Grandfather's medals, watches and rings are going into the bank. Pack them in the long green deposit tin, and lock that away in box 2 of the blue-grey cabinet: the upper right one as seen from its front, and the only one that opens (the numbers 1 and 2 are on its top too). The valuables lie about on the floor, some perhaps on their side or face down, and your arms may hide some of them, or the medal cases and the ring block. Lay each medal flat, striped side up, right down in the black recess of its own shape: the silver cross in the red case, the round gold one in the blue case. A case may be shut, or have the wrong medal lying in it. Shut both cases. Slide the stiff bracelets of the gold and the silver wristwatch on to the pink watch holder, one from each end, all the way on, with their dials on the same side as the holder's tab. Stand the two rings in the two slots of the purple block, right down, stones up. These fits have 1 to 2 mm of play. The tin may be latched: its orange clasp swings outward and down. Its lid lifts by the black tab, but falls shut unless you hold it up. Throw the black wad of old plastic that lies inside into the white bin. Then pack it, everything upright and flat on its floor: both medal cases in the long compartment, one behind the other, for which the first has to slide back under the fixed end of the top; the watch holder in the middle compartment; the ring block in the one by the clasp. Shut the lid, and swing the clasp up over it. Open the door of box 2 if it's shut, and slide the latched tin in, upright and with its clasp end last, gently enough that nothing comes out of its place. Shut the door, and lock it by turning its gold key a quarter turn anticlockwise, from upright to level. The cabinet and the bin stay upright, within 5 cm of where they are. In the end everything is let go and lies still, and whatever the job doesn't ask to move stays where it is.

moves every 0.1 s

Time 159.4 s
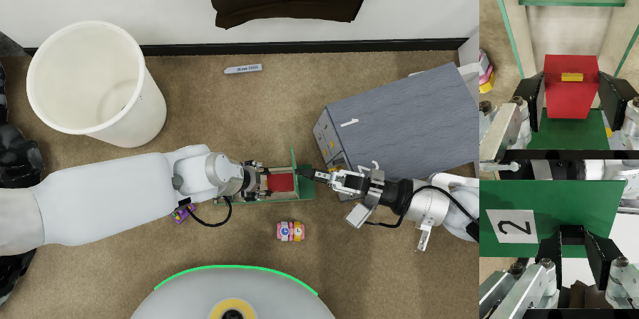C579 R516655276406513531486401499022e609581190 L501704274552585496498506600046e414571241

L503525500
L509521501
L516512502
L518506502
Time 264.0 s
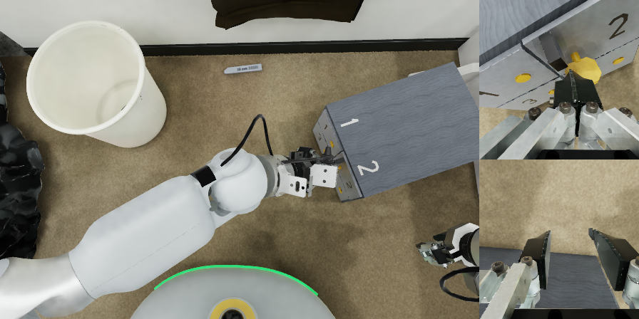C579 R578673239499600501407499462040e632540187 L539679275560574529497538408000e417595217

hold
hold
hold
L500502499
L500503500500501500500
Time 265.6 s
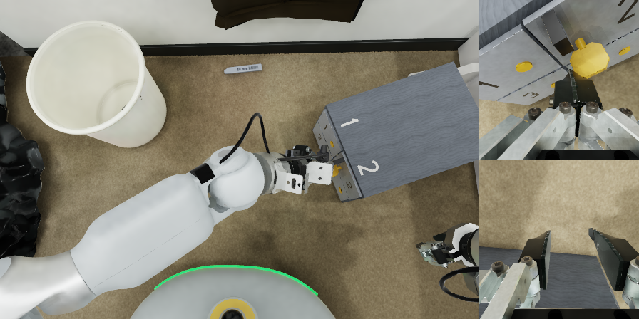C579 R578673239499600501407499462040e632540187 L537681277559575530497539408000e418595217

L503499497
L503500497
L502500497
L498492496
L495484495
L484481495
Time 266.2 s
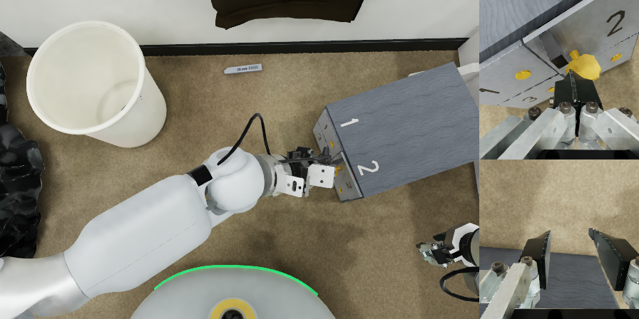C579 R578673239499600501407499462040e632540187 L537677274561575528496538408000e415594217

L472482498
L473487501
L482489501
L491493502
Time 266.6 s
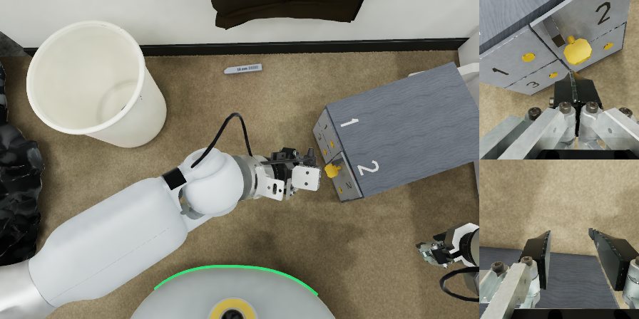C579 R578673239499600501407499462040e632540187 L530672273561574528495538408000e407592215

L493498504
L495500504
L495500504
L496500503
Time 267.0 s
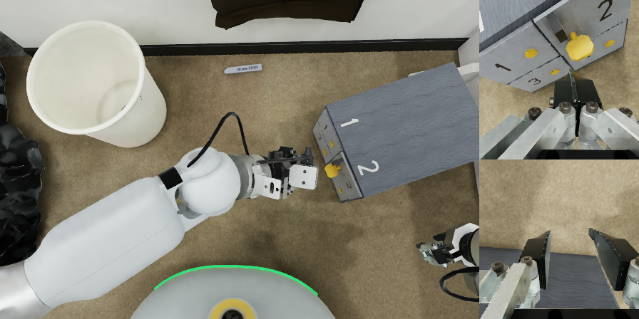C579 R578673239499600501407499462040e632540187 L529672273560575528496538408000e407591215

L498500502
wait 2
L504497497500501499500
L510494493500502497500
L516491488
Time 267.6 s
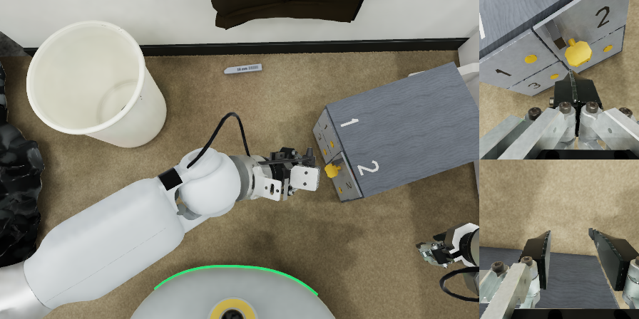C579 R578673239499600501407499462040e632540187 L530671273562574528496538408000e406592214

L519490486500500500500
L519491487501500501500
L517495489501500501500
L509499494
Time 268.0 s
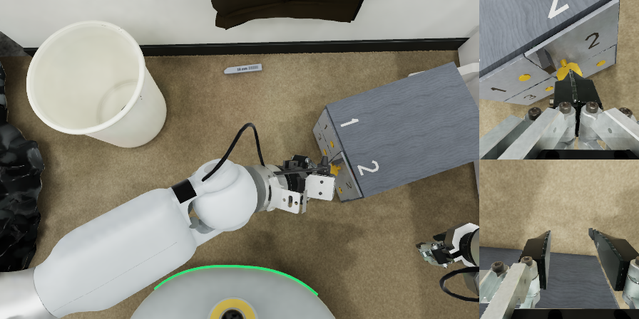C579 R578673239499600501407499462040e632540187 L536668268560574529497539408000e409593214

L505499497
hold
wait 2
L504507500
L507514502
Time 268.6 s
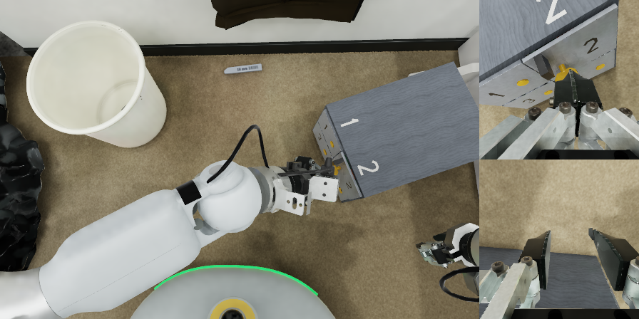C579 R578673239499600501407499462040e632540187 L537670268561574529496539408000e410594214

L508521502
L507525503
L505521501
L503516501
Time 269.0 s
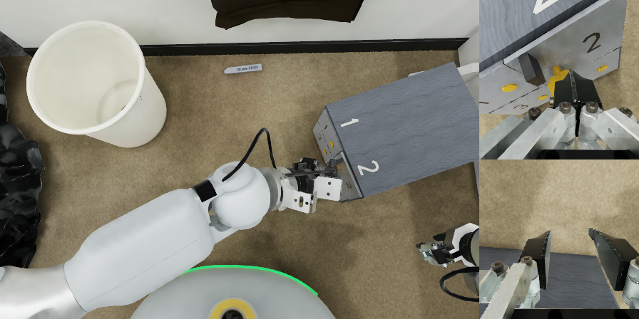C579 R578673239499600501407499462040e632540187 L540677269561574529496539408000e415596214

L501508503
L498504505
L497500507
L497496508
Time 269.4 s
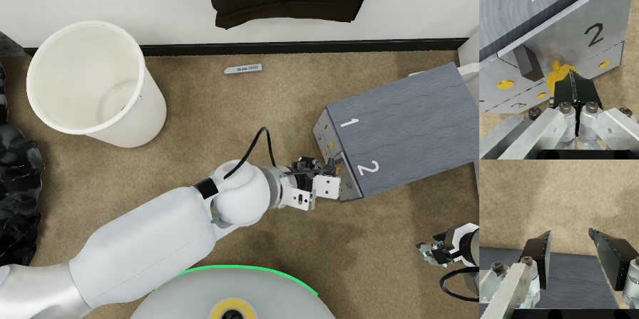C579 R578673239499600501407499462040e632540187 L540679270560575529496539408000e416596215

L498495509
L498496510
L496498510
L496499511
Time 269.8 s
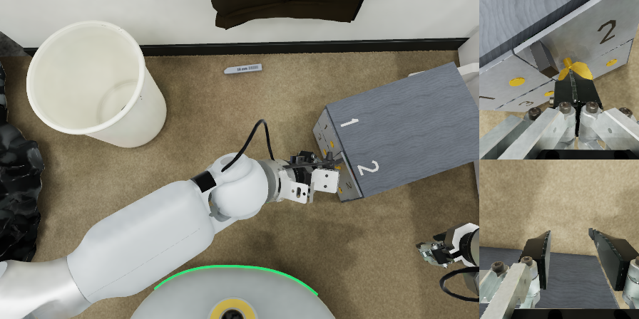C579 R578673239499600501407499462040e632540187 L539678273560574529496539408000e416595216

L497501510
L498502509
L499500506
L499499504
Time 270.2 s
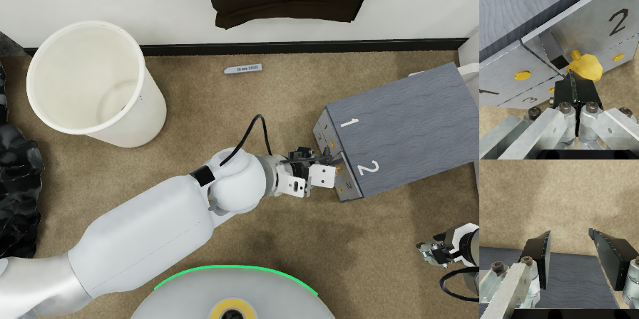C579 R578673239499600501407499462040e632540187 L538679275560575529496539408000e417595217

L500498503
L500498502
L500498502
L500499502
L500499502
hold
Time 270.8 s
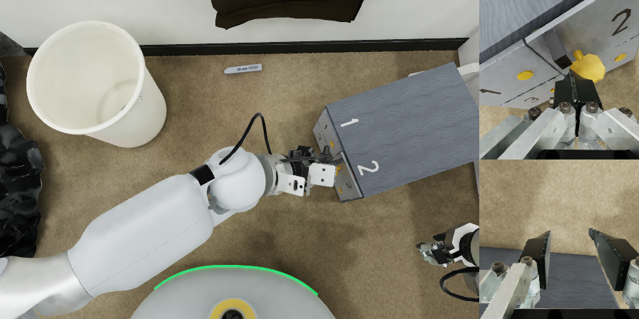C579 R578673239499600501407499462040e632540187 L538679275560574529496539408000e417595217

hold
hold
L500502500
L500504501
L500504501
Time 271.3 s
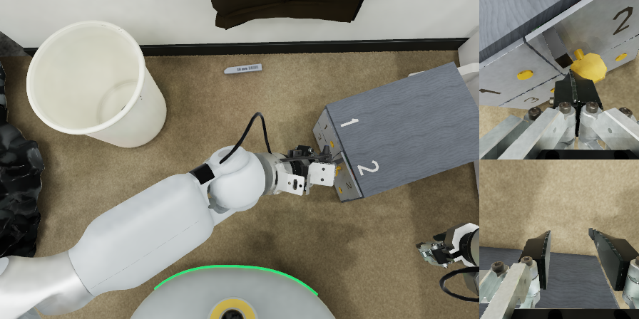C579 R578673239499600501407499462040e632540187 L538680276560574529496539408000e417595217

L500504501
L500504501
L499505500
L499504500
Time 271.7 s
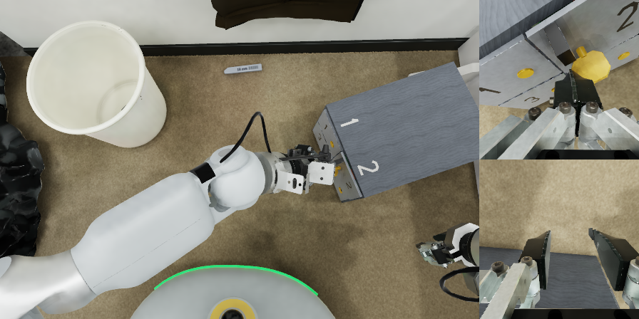C579 R578673239499600501407499462040e632540187 L538681276561574529497539408000e418595217

L500503499
L500502498
L500501498
L500501498
L500501498
L500501498
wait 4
L497493498
L493485497
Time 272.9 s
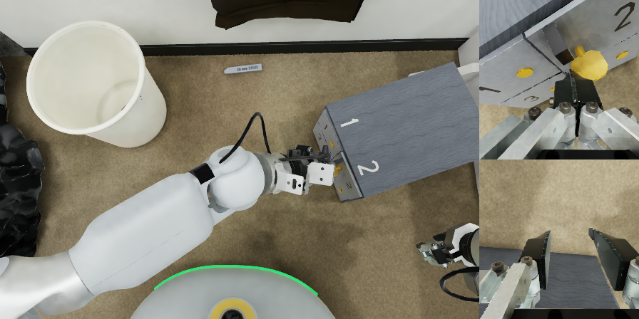C579 R578673239499600501407499462040e632540187 L538679275560574529496539408000e416594217

L483481497
L475480498
L477485499
L485489500
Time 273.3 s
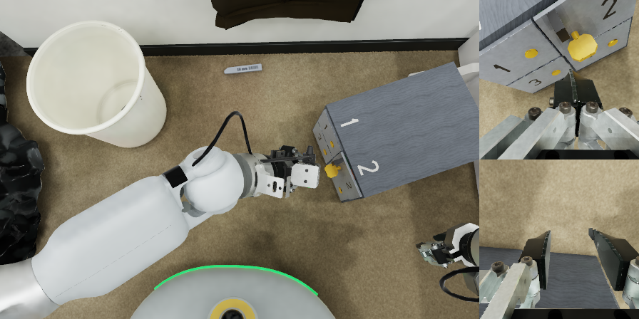C579 R578673239499600501407499462040e632540187 L530673274560574529496539408000e408592215

L493493501
L496497503
L499499503
L499499503
L499499503
